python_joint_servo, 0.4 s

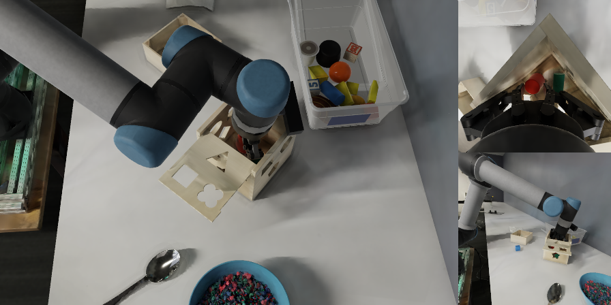R joints -213 -65 87 -101 -78 -42, 600 -174 66, -4 27 -96, 12 -95 -27, 45. Camera 542 -604 841, 2 45 -89, 100 -6 -1
arm.servo_j([-3.723, -1.132, 1.518, -1.768, -1.366, -0.728])
arm.gripper.move(0.045)

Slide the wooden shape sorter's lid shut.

arm.servo_j([-3.723, -1.161, 1.469, -1.694, -1.367, -0.728])
